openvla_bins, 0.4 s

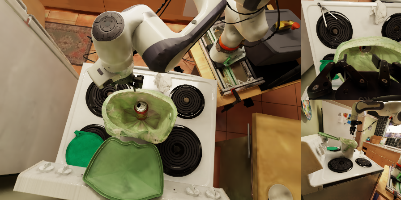R -94 -49 720, -1 30 95, 99 13 -3, 69. Camera 961, 0 -30 -95

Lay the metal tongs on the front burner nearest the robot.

101 105 135 128 125 120 184
